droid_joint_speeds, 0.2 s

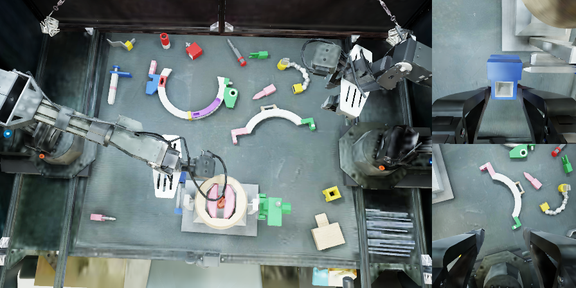R joints -21 -37 22 -177 -85 177, 67 -251 302, 9 32 -94, 96 -28 -1, 45. L joints -15 5 13 0 71 -14, -95 123 137, 0 0 -100, -100 3 0, 32. Camera -254 -10 1008, 27 1 -96, 4 -100 0

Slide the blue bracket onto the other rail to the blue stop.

[0.00, 0.00, 0.00, 0.00, 0.00, 0.00, 0.22, -0.06, 0.01, -0.02, 0.00, 0.01, -0.06, 1.00]
